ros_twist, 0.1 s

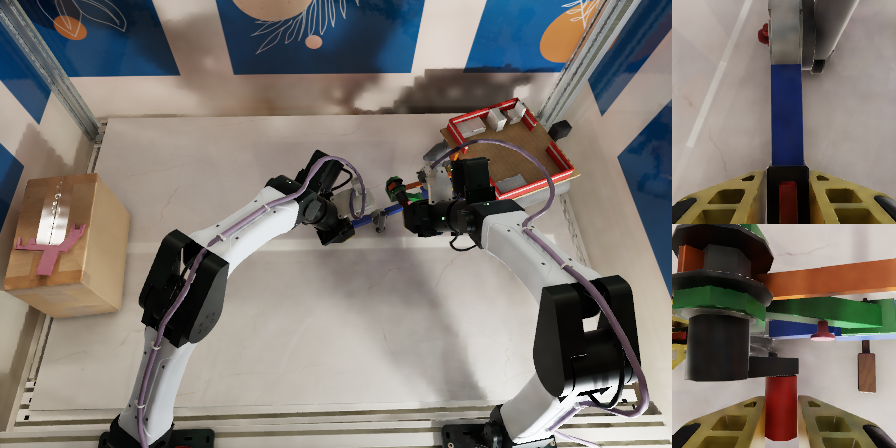R 417 -176 97, 45 46 -77, 33 -88 -33, 14. L 424 -43 42, 18 -47 -86, -93 -37 1, 18. Camera -37 -10 905, 48 -1 -88, -2 -100 0

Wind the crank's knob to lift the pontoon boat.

right_twist: {linear: {x: -0.011, y: 0.028, z: 0.005}, angular: {x: 0.00, y: 0.00, z: 0.00}}
right_gripper: {position: 0.000}
left_twist: {linear: {x: 0.000, y: -0.020, z: 0.000}, angular: {x: 0.04, y: -0.02, z: -0.05}}
left_gripper: {position: 0.006}
